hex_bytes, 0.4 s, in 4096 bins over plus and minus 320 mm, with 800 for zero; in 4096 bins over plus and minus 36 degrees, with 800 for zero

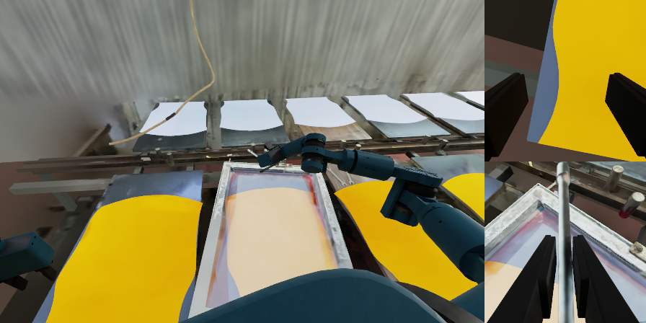R 89 543 670, -41 71 58, 82 1 57, 12. L -542 592 227, 0 100 0, 93 0 36, 58. Base. Head -20 40. Camera 698, 0 64 77, 100 0 0

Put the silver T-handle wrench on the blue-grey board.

8584CFA5A9F87B6651FFF800800800800800800312800800800800800
